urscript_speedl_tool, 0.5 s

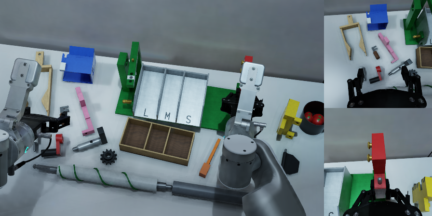R 181 911 546, 19 49 85, 98 -5 -19, 16. L -240 857 466, 10 71 70, 99 0 -15, 71. Camera 1043, 0 87 49, 100 0 0

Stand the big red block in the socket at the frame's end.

speedl(in_tool([-0.021, 0.000, 0.013, 0.00, 0.00, 0.00]), a=5) # right
rq_move(255) # right
speedl(in_tool([0.000, 0.000, 0.000, 0.00, 0.00, 0.00]), a=5) # left
rq_move(0) # left
